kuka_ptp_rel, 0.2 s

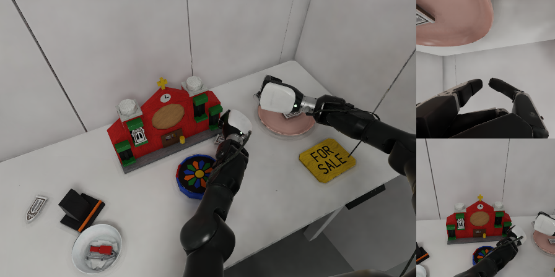R joints -37 -48 53 38 -93 3 -37, 626 -346 112, 84 -33 -43, 38 92 4, 9, tips -6 135 174, -5 164 174, -9 118 108, -35 125 113, -59 129 105. L joints -57 -20 -54 70 75 1 -10, 566 -179 10, 36 22 -91, 52 -85 0, 30, tips 8 123 181, 8 176 179, 12 122 112, 39 125 116, 64 129 106. Camera 92 140 789, 53 -28 -80, -46 -89 0

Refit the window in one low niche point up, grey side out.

R: GRIP(10.2)
L: PTP_REL {A1 0.39, A2 1.23, A3 -0.06, A4 -4.00, A5 0.08, A6 0.23, A7 -2.69}
L: GRIP(16.9)
